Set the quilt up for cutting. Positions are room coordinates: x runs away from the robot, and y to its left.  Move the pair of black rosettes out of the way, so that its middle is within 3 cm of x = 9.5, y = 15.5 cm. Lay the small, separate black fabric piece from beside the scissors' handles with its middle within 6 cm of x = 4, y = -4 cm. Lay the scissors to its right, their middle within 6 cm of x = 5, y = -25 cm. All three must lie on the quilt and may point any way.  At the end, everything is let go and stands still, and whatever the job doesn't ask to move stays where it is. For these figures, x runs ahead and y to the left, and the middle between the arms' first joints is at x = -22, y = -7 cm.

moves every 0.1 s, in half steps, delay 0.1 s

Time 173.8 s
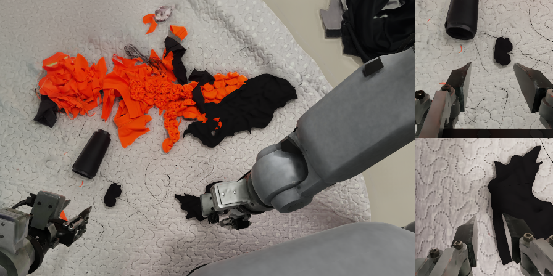C571 R505711278470595491476502597030e584571309 L433698281515584553596500472047e399611157

R564416548e619422393
R571424553e616436380
R577428558
R577430558
R545456538
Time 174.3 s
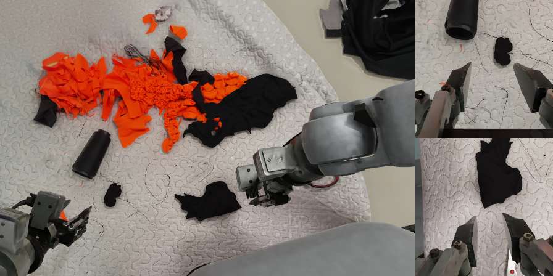C571 R523693288470595490475502597030e608559288 L433698281515584553596500472047e399611157

R512482521e513488467
R502496504e491488491
hold
hold
hold
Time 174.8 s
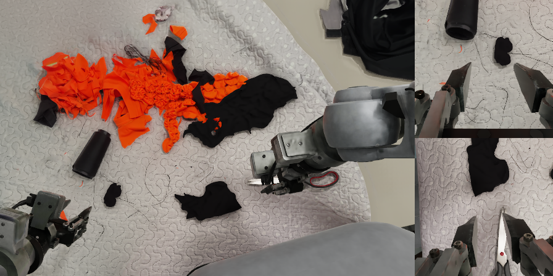C571 R524691291469595492477500597030e614558280 L433698281515584553596500472047e399611157

hold
hold
hold
hold
hold
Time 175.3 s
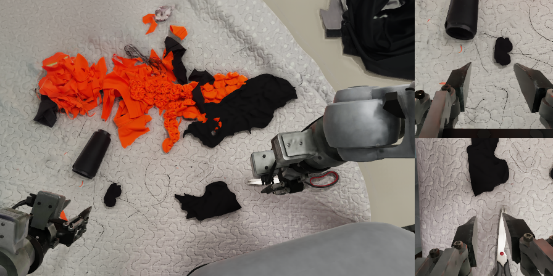C571 R525690291469595492477500597030e614558280 L433698281515584553596500472047e399611157

hold
hold
hold
hold
hold
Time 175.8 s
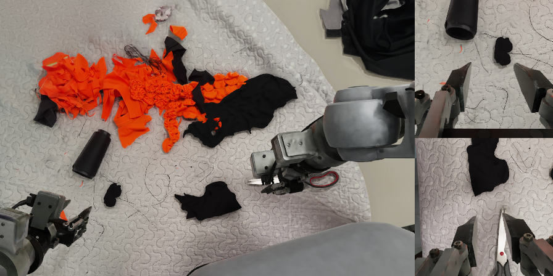C571 R525690291469595492476500597030e614557280 L433698281515584553596500472047e399611157

done
